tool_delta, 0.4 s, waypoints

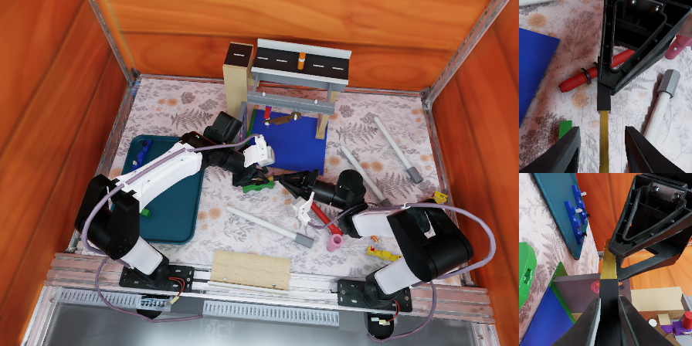R 79 788 398, -92 9 38, -3 -99 16, 14. L 26 778 402, 75 66 -5, 6 -14 -99, 33. Camera 940, 1 88 47, 100 -2 0

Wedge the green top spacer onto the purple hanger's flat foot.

R500500500500500500486 L495500506499499497500
